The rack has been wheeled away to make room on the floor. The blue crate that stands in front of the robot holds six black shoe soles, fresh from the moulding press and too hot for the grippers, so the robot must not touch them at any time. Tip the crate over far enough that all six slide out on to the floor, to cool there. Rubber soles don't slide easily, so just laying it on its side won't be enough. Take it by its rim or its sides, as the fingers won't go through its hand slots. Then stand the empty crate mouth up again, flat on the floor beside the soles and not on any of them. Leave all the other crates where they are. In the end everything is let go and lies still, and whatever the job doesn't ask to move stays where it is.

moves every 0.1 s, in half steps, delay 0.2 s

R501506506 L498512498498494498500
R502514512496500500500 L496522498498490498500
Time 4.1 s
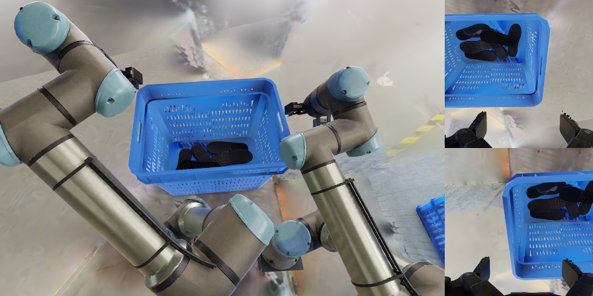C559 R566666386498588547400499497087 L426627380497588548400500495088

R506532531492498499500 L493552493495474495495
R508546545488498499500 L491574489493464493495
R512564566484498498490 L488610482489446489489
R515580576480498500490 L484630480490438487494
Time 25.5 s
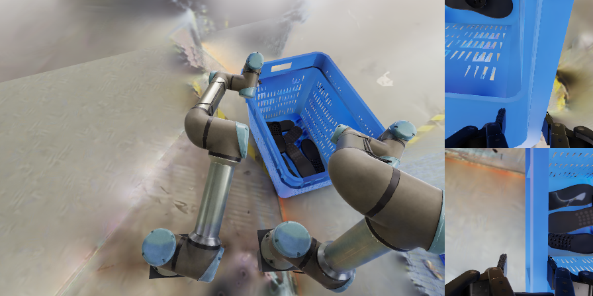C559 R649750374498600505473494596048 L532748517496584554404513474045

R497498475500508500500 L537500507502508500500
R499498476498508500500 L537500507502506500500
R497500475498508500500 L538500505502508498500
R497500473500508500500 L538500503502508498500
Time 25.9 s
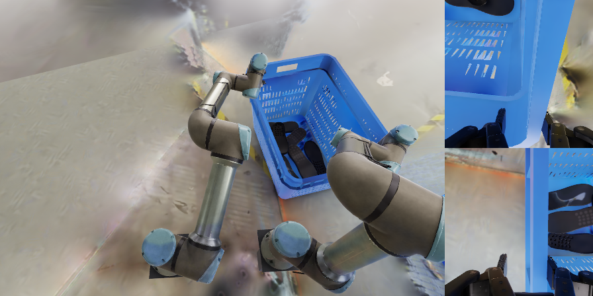C559 R648750370498600505478494597048 L539748518499583556403514479045

R495500473500508500500 L540500503502508498500
R495500475500508500500 L540500505504506500500
R495500475500508500500 L538502505502508500500
R495500475500508500500 L538500503502508498500
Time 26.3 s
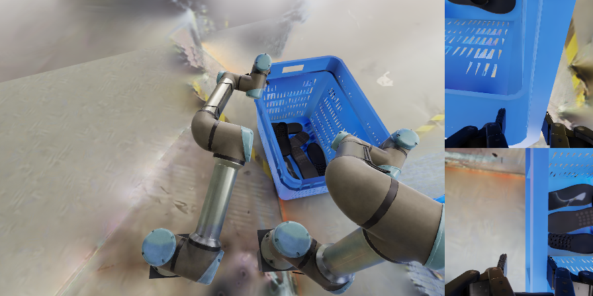C559 R647749365499600505484495599048 L547748519503582558402515484045

R495498475500508500500 L538500501502508498500
R495498475500508500500 L538500501504506499500
R495498475500508500500 L540500501504508499500
R495500475500508500500 L538500501502508498500
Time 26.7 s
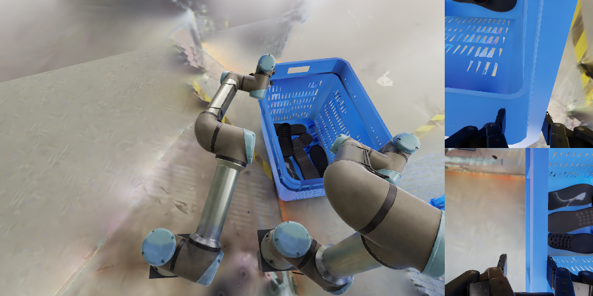C559 R647749360499600505489494599048 L554748520506580559402516489045

R495500477500508500500 L538500501502508498500
R493500475500508500500 L538500499502508500500
R491500475498508500500 L538502499502508500500
R491500475498508500500 L538502499502508500500
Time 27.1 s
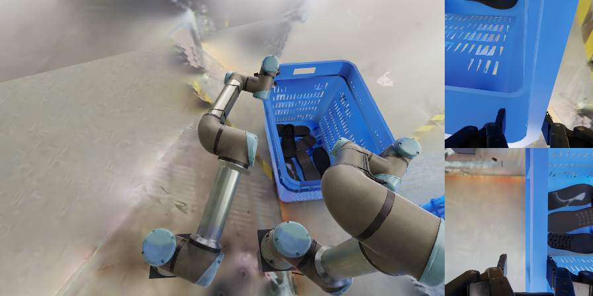C559 R646749357500600506493494600048 L560748520510579560402517493045

R494500483500508500500 L526502501502506498500
R495500491500506500500 L512502501
R497500506 L491504505
R498500514 L479506507
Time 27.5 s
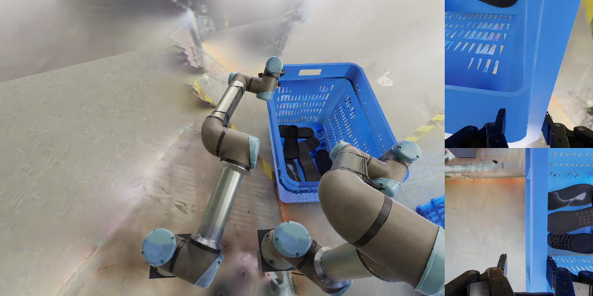C559 R644749353500600506498494600048 L566748520513578561402517498045

R498500514 L479506505
R499500508 L485496504
L494494501
L496494501
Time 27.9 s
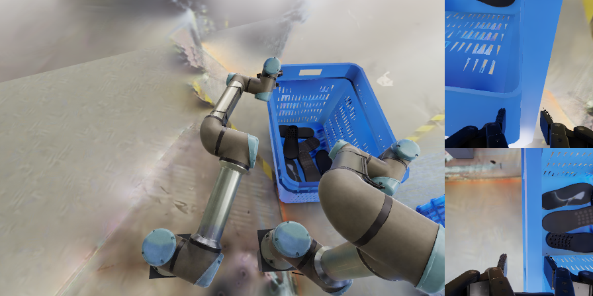C559 R644749354500600505499495600048 L564749521513578561402517498045

L496494503
L496494503
L496496501
hold
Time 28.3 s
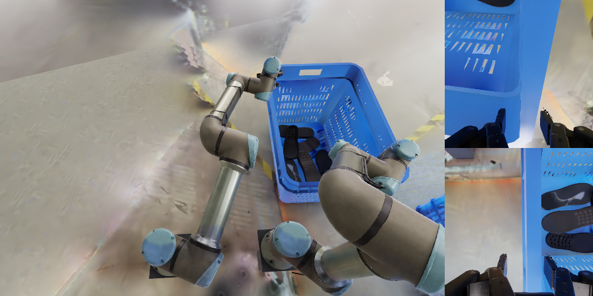C559 R644749355500600505499495600048 L564749521513578561402518499045

hold
hold
hold
R500490500 L500486502
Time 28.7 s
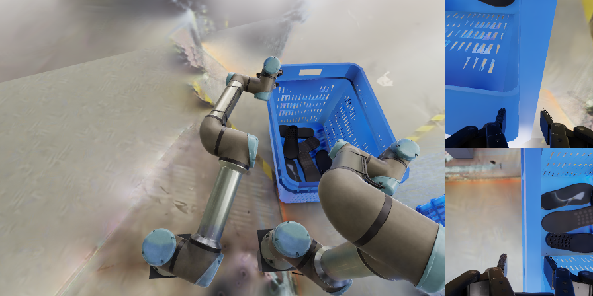C559 R644749355500600505499495600048 L563749521513578561402517498045

R500478500 L500472502
R502458502 L495446495500502500500
R501444504 L491428489
R510436517502492498500 L474436463498506498500
R517438528502486498500 L461458443496510498500
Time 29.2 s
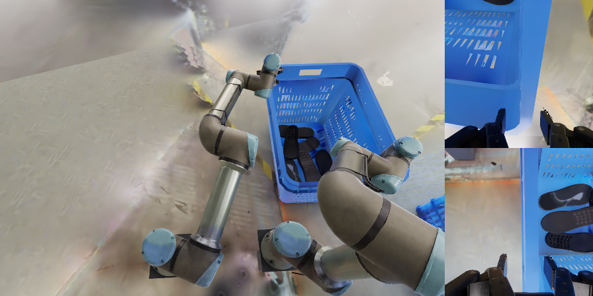C559 R644743355500600505499495600048 L562740520513578561402517499045

R535458559505472495500 L434486411495516495500
R546476580507462493500 L420500395493518495500
R558494600507452491500 L407514376491520495495
R560498604507452491500 L407514374493522495495
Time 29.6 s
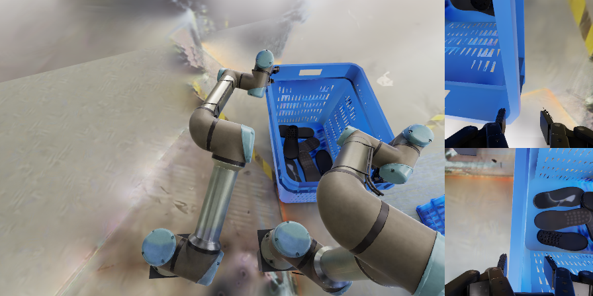C559 R648735362501600507487493599048 L554736509519579558402519505045

R561502606507452489500 L405518371493522493494
R561502606507452489500 L405518371493522493500
R561500606507450491500 L403518371491520493500
R561500606507450491500 L403516371493522495500
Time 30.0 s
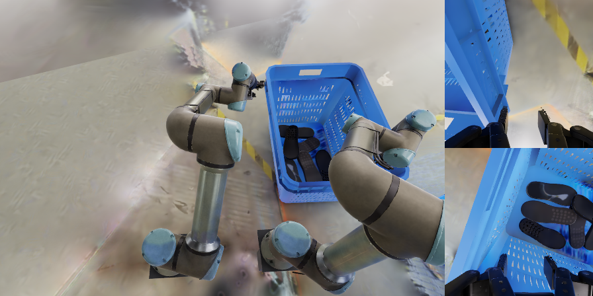C559 R661734384505599514454490588048 L534739482531582549405524519039

R561502606507450491500 L403518371493522495500
R561502606507450489500 L405518371493522495500
R561502606507450491500 L405518371491522493494
R559502606509450491500 L405518369491522493494
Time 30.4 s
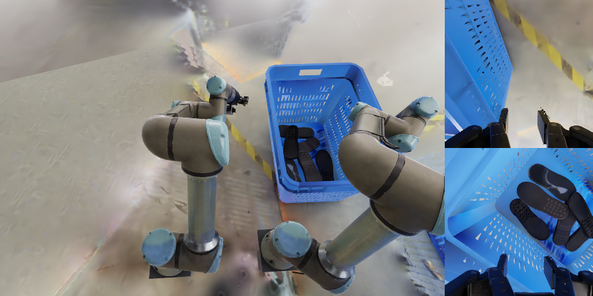C559 R671734401505598519431490571048 L519742462538583541409528529039

R562502604507452491500 L403518369493522493493
R562504604507452491500 L403520369493520495500
R562502604507452491500 L403520371493520495500
R560504604507450491500 L405518369491522495500
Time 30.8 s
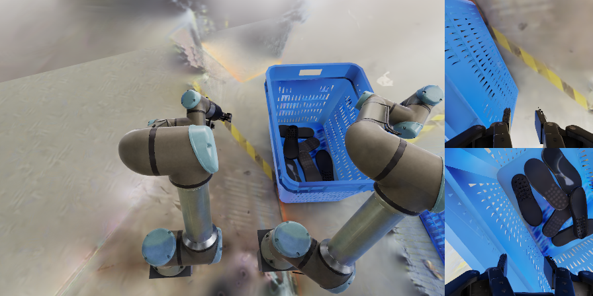C559 R683734424504596526410492542048 L499746435548583530415534541032

R560504600507452491500 L407518374491522493500
R560506598507452491500 L409518376493520493500
R550510581505462493500 L424516396495516495495
R540516563505470493500 L436512411494514497495
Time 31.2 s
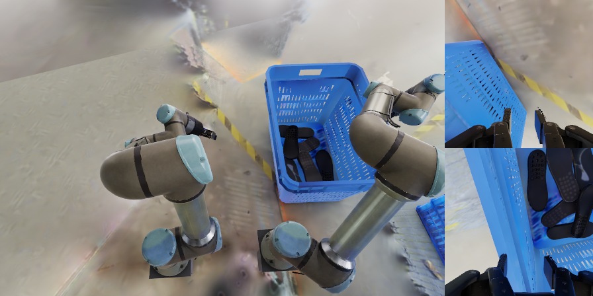C559 R694735443500595532401496512048 L481749412554582518423539550032

R522522535502482496500 L459508440494510497495
R512524520502490498500 L469508456496508498500
R506516503 L488504480
R504508500 L495504491
